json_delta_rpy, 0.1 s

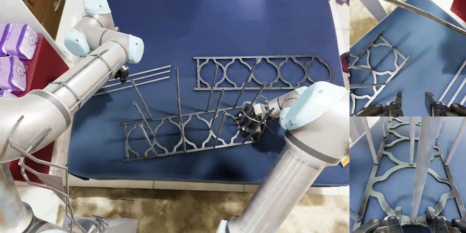R 537 -238 22, -17 65 -74, 97 25 0, 43. L 614 281 229, -28 -4 -96, 54 82 -19, 39. Camera 157 -40 1104, 34 9 -94, 11 -99 -5

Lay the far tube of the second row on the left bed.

{"right": {"grip": 0.48}, "left": {"position": {"x": -6.8, "y": -14.3, "z": 13.5}, "rotation": {"roll": 2.5, "pitch": 2.6, "yaw": 1.8}, "grip": 0.47}}
